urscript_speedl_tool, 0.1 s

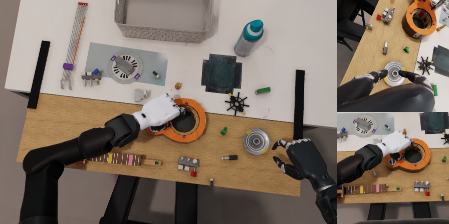R 310 864 55, -52 85 14, -18 -26 95, 19, tips -16 97 167, -16 141 177, -33 104 137, -39 104 115, -53 104 115. L 22 933 164, 42 85 -33, 83 -20 52, 45, tips 42 102 149, 42 170 146, 50 116 106, 63 116 91, 86 113 82. Camera 1038, 0 98 20, 100 0 0

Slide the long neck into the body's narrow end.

speedl(in_tool([0.000, 0.000, 0.000, 0.00, 0.00, 0.00]), a=5) # right
rq_move(163) # right
set_thumb([0.000, 0.000, 0.000]) # right
set_index([0.000, 0.000, 0.000]) # right
set_middle([0.000, 0.000, 0.000]) # right
set_ring([0.000, 0.000, 0.000]) # right
set_little([0.000, 0.000, 0.000]) # right
speedl(in_tool([-0.003, -0.146, -0.051, -0.30, -0.05, -0.33]), a=5) # left
rq_move(42) # left
set_thumb([0.000, 0.000, 0.000]) # left
set_index([0.000, 0.000, 0.000]) # left
set_middle([0.000, 0.000, 0.000]) # left
set_ring([0.000, 0.000, 0.000]) # left
set_little([0.000, 0.000, 0.000]) # left
